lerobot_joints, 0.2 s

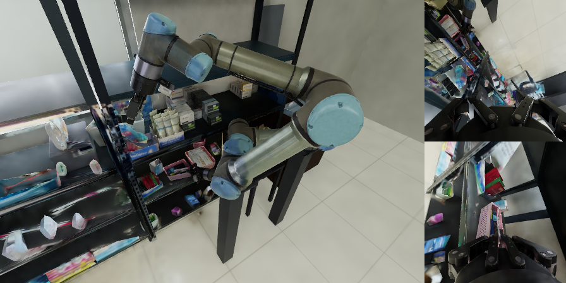R joints 146 5 76 -234 -120 122, 410 330 -274, 85 35 -40, 46 -10 88, 6. L joints 130 -126 113 -103 -83 -16, 155 621 409, 24 38 -89, -85 53 0, 88. Camera -482 711 785, 65 -42 -64, -54 -84 1
{"right_j1.pos": 145.8, "right_j2.pos": 5.2, "right_j3.pos": 75.9, "right_j4.pos": -233.6, "right_j5.pos": -120.4, "right_j6.pos": 121.5, "right_grip.pos": 7, "left_j1.pos": 129.9, "left_j2.pos": -125.7, "left_j3.pos": 112.8, "left_j4.pos": -103.4, "left_j5.pos": -82.9, "left_j6.pos": -15.6, "left_grip.pos": 100}

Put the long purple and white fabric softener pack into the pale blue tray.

{"right_j1.pos": 146.7, "right_j2.pos": 3.5, "right_j3.pos": 77.9, "right_j4.pos": -233.9, "right_j5.pos": -121.2, "right_j6.pos": 122.0, "right_grip.pos": 0, "left_j1.pos": 129.9, "left_j2.pos": -125.7, "left_j3.pos": 112.8, "left_j4.pos": -103.4, "left_j5.pos": -82.9, "left_j6.pos": -15.6, "left_grip.pos": 100}
